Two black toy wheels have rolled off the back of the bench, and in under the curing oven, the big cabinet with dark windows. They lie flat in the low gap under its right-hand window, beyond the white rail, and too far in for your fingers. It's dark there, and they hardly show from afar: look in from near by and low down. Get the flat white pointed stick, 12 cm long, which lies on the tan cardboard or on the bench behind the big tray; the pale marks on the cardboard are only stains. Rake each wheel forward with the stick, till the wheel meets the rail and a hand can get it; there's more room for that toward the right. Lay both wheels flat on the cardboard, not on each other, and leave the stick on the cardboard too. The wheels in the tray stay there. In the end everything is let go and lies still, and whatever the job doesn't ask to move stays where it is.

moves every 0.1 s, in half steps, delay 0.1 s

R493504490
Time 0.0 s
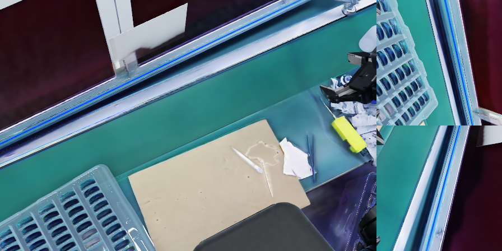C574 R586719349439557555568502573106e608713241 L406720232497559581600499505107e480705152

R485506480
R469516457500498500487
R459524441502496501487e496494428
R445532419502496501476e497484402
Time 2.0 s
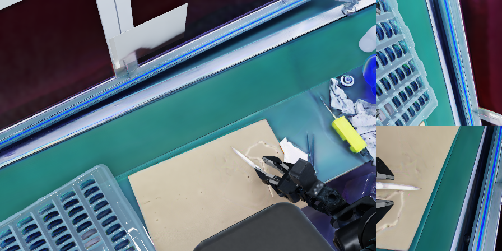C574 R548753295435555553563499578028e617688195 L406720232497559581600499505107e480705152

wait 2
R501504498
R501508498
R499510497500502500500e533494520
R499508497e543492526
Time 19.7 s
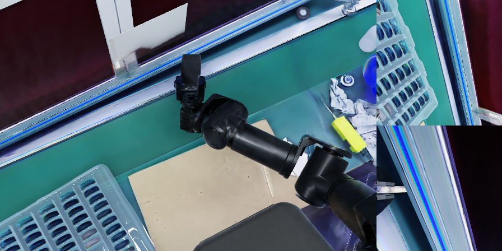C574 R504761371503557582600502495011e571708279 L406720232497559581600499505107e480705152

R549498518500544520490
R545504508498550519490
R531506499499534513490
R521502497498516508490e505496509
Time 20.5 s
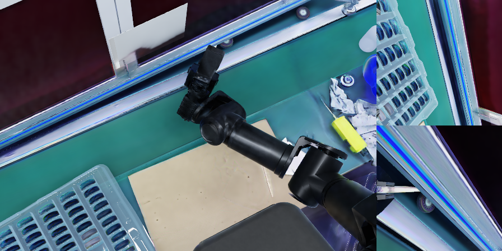C574 R516760375524559578591516461011e568707280 L406720232497559581600499505107e480705152

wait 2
R507500499
R512502499
R522504495
R532504493
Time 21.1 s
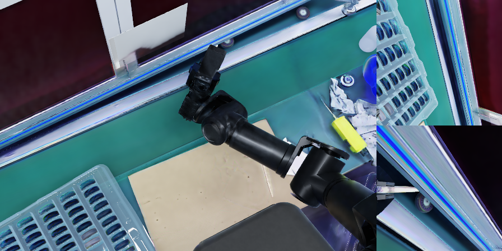C574 R517760375523558578591516461011e569707280 L406720232497559581600499505107e480705152

R529506494e534502507
R520506496e526498510
R496496489
R482490481
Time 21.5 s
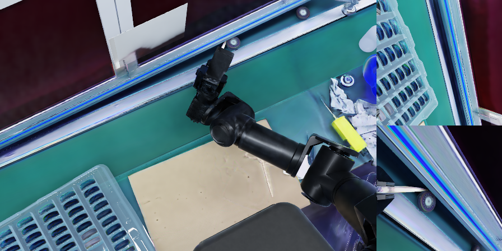C574 R522760373524558578591515461011e574708280 L406720232497559581600499505107e480705152

R472488456
R467488432
R480482409
R497474397499494502490
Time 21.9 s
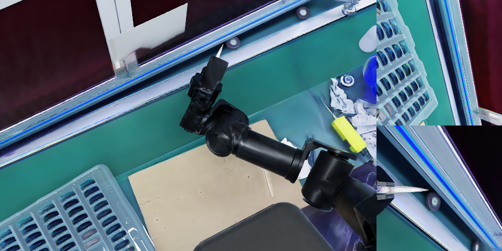C574 R518756364525558578590515460011e577709277 L406720232497559581600499505107e480705152

R520482386501476498490
R534492375501460494490
R543504368501450489490e641498429
R540506366503442488490e642482427
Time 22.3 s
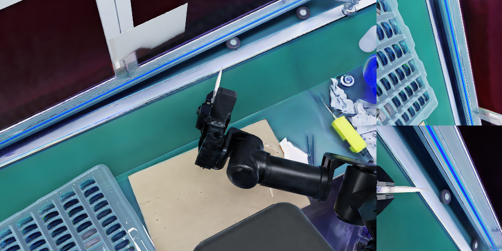C574 R520751341509556583597514480011e596711268 L406720232497559581600499505107e480705152

R546512363501442489490
R548512363501440487490
R545510364501440487490
R543510364501440487490e609420480
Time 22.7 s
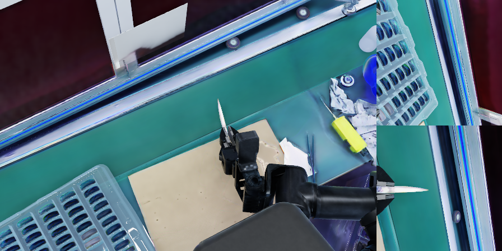C574 R528751312472553580596506529011e624701260 L406720232497559581600499505107e480705152

R541512378501448487490e584428480
R540520389499456488490
R527526422498474495490
R521534450497492497490
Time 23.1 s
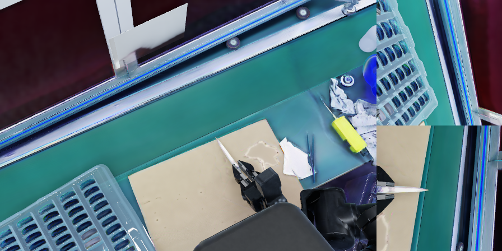C574 R534753292452553569582500557011e638690258 L406720232497559581600499505107e480705152

R512528470
R506520478
R501510489498500499514
R499506493498500499514
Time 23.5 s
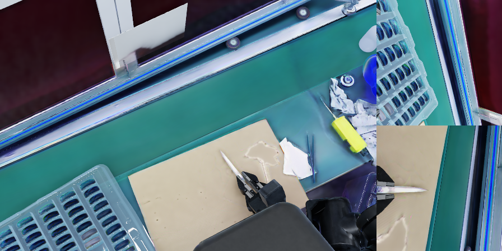C574 R536757288452554569582500557011e639689256 L406720232497559581600499505107e480705152

R499502497499500502511
hold
R499504497
hold
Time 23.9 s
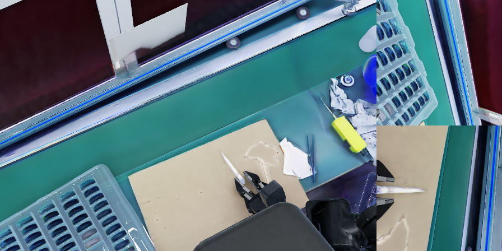C574 R536757288452554569582500557023e639689256 L406720232497559581600499505107e480705152

hold
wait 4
R500490500
R501480503
R503470526
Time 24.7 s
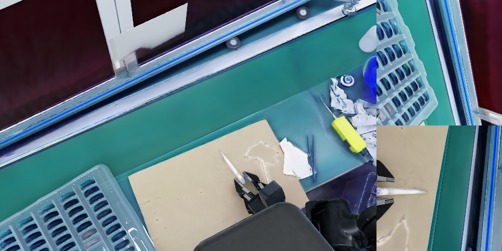C574 R535756287452554569582501557023e639689256 L406720232497559581600499505107e480705152

R507466547503502499500
R507472585506506501508
R508482607506508501508
R509488628508508502511
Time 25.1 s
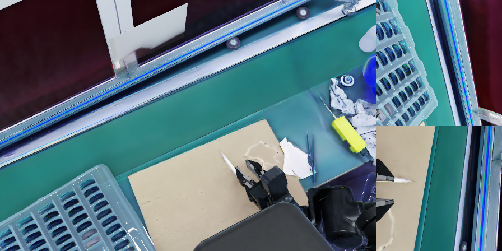C574 R536752300454554570584501555029e640686261 L406720232497559581600499505107e480705152

R510492635508508502508
R511494637510510502510e486510516
R511494637510510502507e482516511
R511496633505512503510
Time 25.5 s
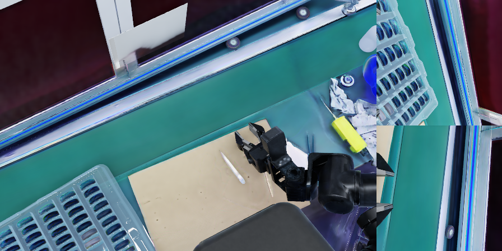C574 R538752322456551574586500551039e638687266 L406720232497559581600499505107e480705152

R510494635505510503507
R507490638507510503510
R510490637508510502507
R507490633507510503510e455532521
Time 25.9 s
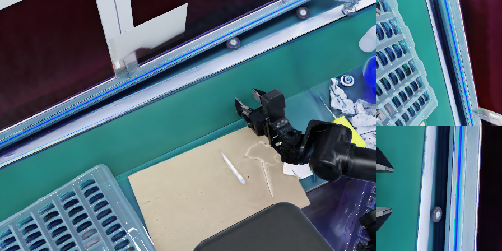C574 R540753348460549578589500545050e632691271 L406720232497559581600499505107e480705152

R507492633507510503507e448536522
R502498620505510503508
R495502610505508503505
R487506591504504502500
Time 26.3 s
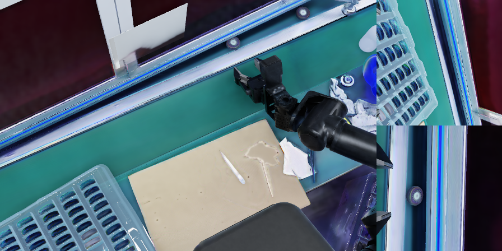C574 R541755372464546581591500541060e622697276 L406720232497559581600499505107e480705152

R484512572
R484508548
R489504533e468512507
R492500516e482510501
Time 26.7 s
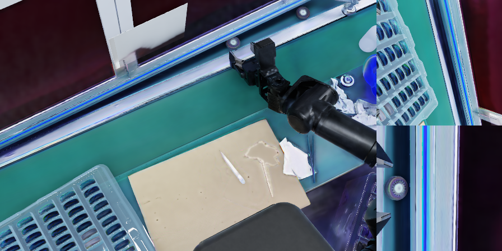C574 R539758384465546582592499540061e613700281 L406720232497559581600499505107e480705152

R498496508
R502494505
R502494505
R502494505
R500496504
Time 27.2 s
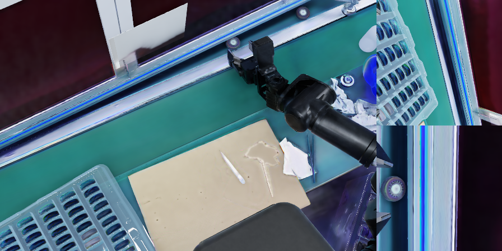C574 R538758385465545582592500540061e611701281 L406720232497559581600499505107e480705152

hold
hold
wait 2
R497504505
R495508511
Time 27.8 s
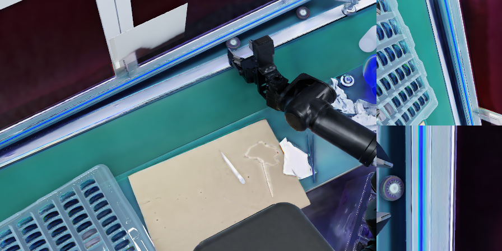C574 R539758385465545582592499539061e610701281 L406720232497559581600499505107e480705152

R488516521
R484522526
R483518523
R484512519
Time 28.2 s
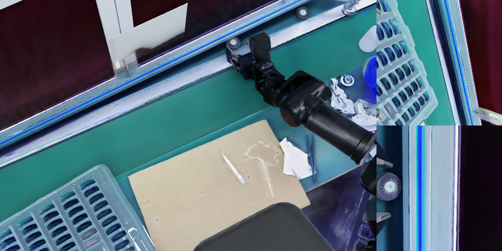C574 R537762390465545582592499539061e605702283 L406720232497559581600499505107e480705152

R490508513
R492506507
R494504504
R496502500
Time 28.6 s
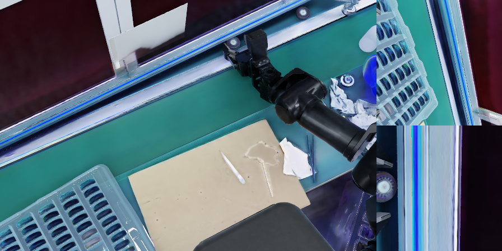C574 R536763392465545582592500539061e602702285 L406720232497559581600499505107e480705152

R496500498
R497500497
R497500497
hold
hold
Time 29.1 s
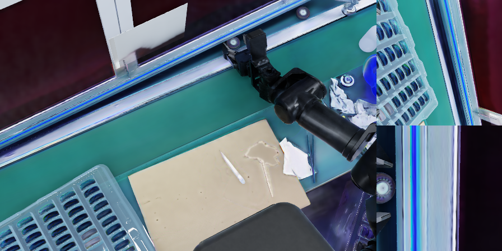C574 R535763393465545582592500539061e602702285 L406720232497559581600499505107e480705152

hold
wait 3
R502500501500500500466
R500500500500500500466
R500500500500500500477
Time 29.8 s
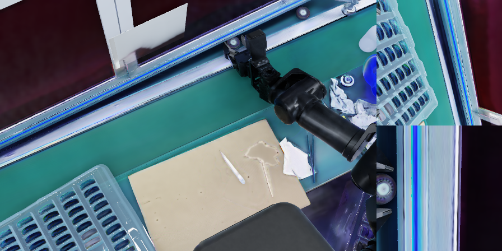C574 R535763392465545582592500539047e602702285 L406720232497559581600499505107e480705152

R500500500500500500486
R500500500500500500486
R500500500500500500486
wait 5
R499498502496500498490
R499494502494500499490
R499490502492500498490
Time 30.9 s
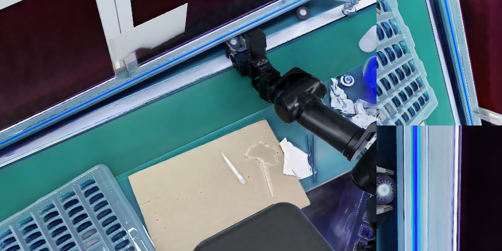C574 R535763392465547581592500540042e602702285 L406720232497559581600499505107e480705152

R500490500
R500492500
R506492492496500498490
R510490483
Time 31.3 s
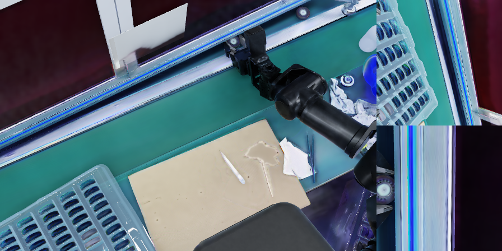C574 R535762391465550580592500540042e604701285 L406720232497559581600499505107e480705152

R514478474496502498490
R517476464
R514462447
R513454429
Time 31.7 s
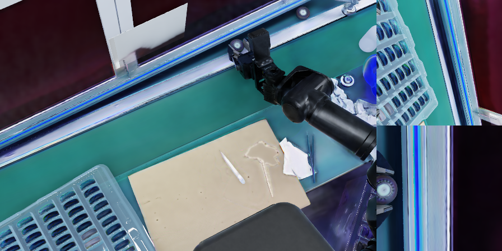C574 R538756384467551579592500538042e612699282 L406720232497559581600499505107e480705152

R494466407
R478482395500496500490
R461500380e518522438
R455506378502496501490e506530434
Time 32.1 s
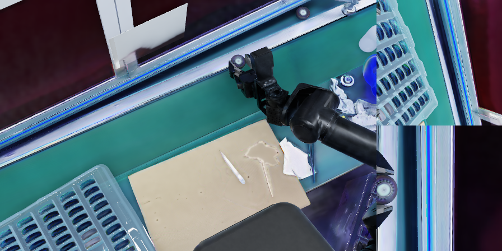C574 R535750367467551580592499539042e620699275 L406720232497559581600499505107e480705152

R450508374
R450510374499498502490
R448508375501496503490
R446508374
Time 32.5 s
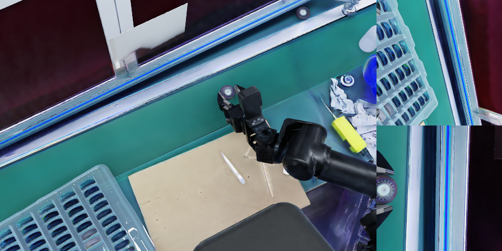C574 R527750344466548581592499540042e620703263 L406720232497559581600499505107e480705152

R448508375498496504490e483526433
R446504374500496504490e479526426
R451508372
R449506373498498504490
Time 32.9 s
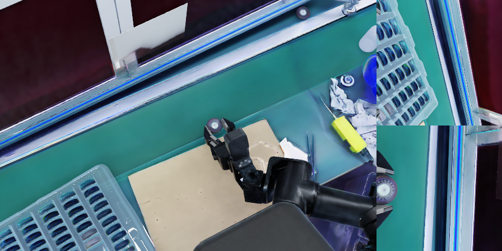C574 R517751320464546581591499541042e617708251 L406720232497559581600499505107e480705152

R455510393
R462520410499498502490
R479528442
R485534460e485506466
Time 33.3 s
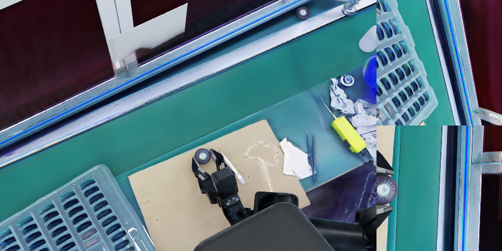C574 R509753299462544582591500542042e613711241 L406720232497559581600499505107e480705152

R493526477e488504473
R497520483
R499510493498500499518
R497504497498500499518
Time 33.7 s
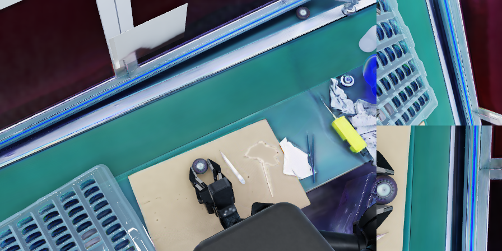C574 R508757296462544581591500542044e611711238 L406720232497559581600499505107e480705152

R496500498500500500514
hold
hold
hold
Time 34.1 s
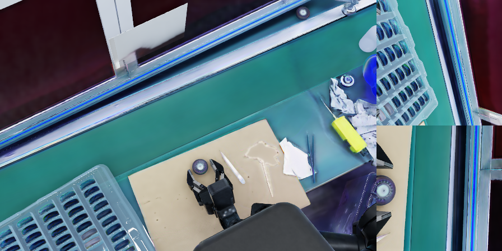C574 R508757296462544581591500542059e611711238 L406720232497559581600499505107e480705152

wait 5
R501490503
R503480503
R518468524
R533466542500502500500
R558476571500506500500
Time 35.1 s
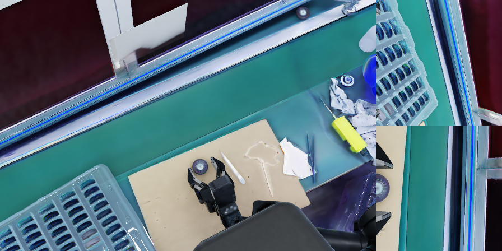C574 R510752299463545581591500542059e614710240 L406720232497559581600499505107e480705152

R573486589502508501500
R585494601503508497500e543474516
R587498602503508497500e539476511
R591500604501510498500
